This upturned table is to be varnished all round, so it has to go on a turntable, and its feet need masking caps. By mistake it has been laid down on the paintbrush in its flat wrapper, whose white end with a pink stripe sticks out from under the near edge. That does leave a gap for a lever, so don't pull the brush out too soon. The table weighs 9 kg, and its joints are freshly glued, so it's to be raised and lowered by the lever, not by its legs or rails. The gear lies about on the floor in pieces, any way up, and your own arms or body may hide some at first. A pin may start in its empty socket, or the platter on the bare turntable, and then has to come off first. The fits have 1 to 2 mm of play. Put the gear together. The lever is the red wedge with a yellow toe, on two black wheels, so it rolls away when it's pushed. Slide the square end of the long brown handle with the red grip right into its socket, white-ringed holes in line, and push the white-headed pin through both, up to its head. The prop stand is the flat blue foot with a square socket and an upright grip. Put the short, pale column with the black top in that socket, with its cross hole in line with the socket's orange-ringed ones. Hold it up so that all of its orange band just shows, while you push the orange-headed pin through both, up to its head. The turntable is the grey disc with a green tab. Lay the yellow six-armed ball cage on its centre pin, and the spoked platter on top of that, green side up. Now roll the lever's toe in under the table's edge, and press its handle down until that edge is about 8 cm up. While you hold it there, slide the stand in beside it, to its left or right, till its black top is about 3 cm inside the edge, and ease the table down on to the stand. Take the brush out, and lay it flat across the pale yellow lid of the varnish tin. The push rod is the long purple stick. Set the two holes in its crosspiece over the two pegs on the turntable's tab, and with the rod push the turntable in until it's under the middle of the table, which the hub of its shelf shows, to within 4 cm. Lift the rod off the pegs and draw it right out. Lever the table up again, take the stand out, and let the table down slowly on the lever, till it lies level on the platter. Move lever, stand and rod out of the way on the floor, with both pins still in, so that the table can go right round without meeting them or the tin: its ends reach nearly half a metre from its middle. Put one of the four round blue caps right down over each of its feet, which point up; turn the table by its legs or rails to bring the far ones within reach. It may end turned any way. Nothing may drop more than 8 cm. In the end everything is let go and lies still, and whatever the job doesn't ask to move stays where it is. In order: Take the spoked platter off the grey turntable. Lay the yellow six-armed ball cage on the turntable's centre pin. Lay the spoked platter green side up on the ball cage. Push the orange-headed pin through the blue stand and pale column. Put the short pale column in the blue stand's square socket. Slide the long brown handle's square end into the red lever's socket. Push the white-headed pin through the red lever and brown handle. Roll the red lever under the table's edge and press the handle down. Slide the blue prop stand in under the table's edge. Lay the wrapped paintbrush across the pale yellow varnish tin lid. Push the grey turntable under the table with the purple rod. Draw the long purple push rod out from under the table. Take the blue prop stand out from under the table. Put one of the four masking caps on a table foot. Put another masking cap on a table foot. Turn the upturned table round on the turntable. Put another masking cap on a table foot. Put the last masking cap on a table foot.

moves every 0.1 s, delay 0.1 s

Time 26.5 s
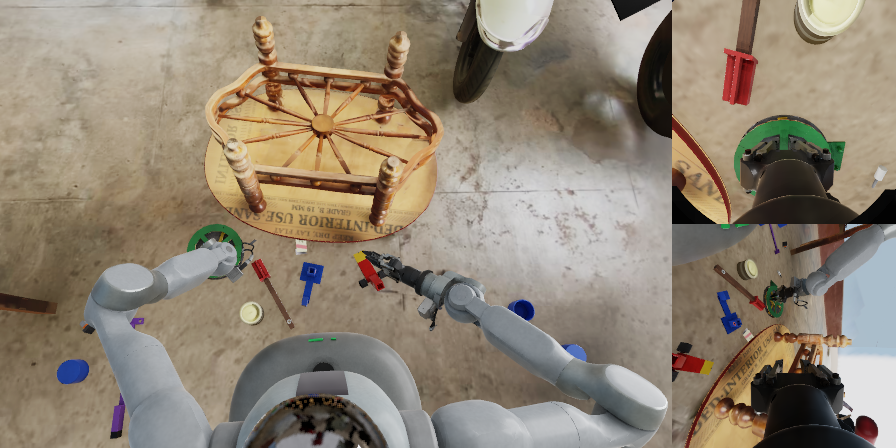C572 R527776315424542549466410525032e638696222 L409852325482597519429500429016e395703271

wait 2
L500500498
L501500498
L501500498
hold
L499501499499500499490
hold
L498501500499499499490
